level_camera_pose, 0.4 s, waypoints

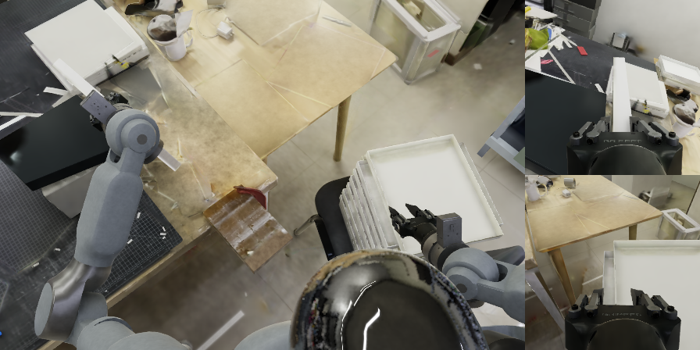R 340 986 450, -15 63 76, 98 1 19, 42. L -391 836 658, -50 53 68, 64 -30 70, 28. Camera 1115, 0 88 48, 100 0 0
R585747362485563576598501519042 L402709414450553568564470570028

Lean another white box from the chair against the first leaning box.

R584757366485564576598500519043 L400714412450553568564470571000
